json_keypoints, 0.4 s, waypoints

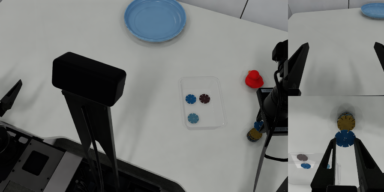R 260 -287 70, 0 1 -100, -92 -40 -1, 28. L 123 325 116, 100 -3 -3, -3 -100 -6, 97. Camera -92 -132 690, 45 18 -87, 37 -93 0
{"right": {"points": [260.0, -288.2, 189.9, 282.1, -277.8, 70.0, 238.4, -296.6, 69.8]}, "left": {"points": [3.1, 328.9, 119.6, 121.0, 266.7, 112.2, 125.0, 383.4, 119.4]}}

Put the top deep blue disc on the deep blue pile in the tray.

{"right": {"points": [293.0, -135.2, 192.5, 315.2, -124.8, 72.8, 272.4, -143.3, 72.3]}}
